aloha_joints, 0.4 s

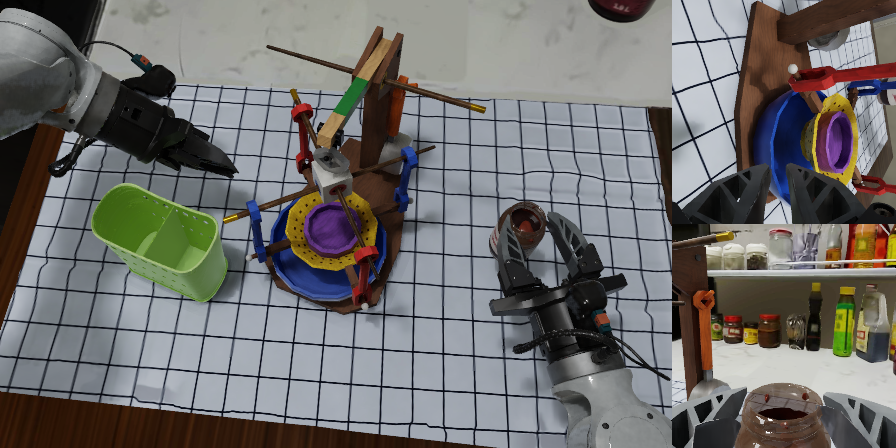R joints -117 -20 65 -124 40 -30 -32, 400 -213 162, 96 28 0, 28 -96 0, 46. L joints -17 -53 63 -66 -123 41 -55, 465 158 128, -6 -77 -64, -26 -61 75, 9. Camera 88 -12 806, 42 3 -91, 8 -100 0
[-0.301, -0.927, 1.106, -1.151, -2.155, 0.715, -0.955, 0.11, -2.046, -0.356, 1.131, -2.156, 0.696, -0.517, -0.556, 0.58]

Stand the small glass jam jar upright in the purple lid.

[-0.315, -0.948, 1.150, -1.153, -2.179, 0.698, -0.970, 0.10, -1.983, -0.287, 1.112, -2.151, 0.780, -0.542, -0.263, 0.00]
